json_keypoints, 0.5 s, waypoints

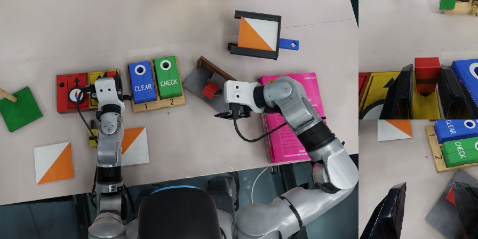R 286 -114 142, 11 75 -65, 99 -12 3, 47. L 423 148 61, 97 -1 -25, -1 -100 0, 22. Camera 81 0 921, 22 -2 -97, -10 -100 0
{"right": {"points": [273.3, -203.5, 220.9, 253.3, -109.6, 141.5, 319.3, -117.6, 143.3]}, "left": {"points": [307.0, 149.0, 92.0, 422.9, 127.1, 61.5, 423.2, 168.8, 61.3]}}

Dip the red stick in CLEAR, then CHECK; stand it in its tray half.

{"right": {"points": [273.4, -203.4, 220.8, 252.7, -109.5, 141.4, 320.0, -117.6, 143.2]}, "left": {"points": [306.0, 147.9, 167.4, 421.9, 133.0, 136.9, 422.1, 161.0, 136.7]}}
